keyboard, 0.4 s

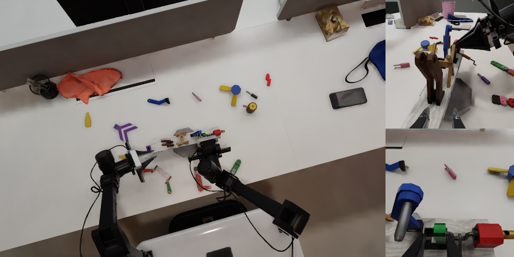R 51 1230 156, -20 50 84, 97 -1 24, 23. L -161 1218 93, 90 16 41, 42 -1 -91, 22. Camera 1353, 0 99 16, 100 0 0

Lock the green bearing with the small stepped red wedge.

R> d2 r6 s10
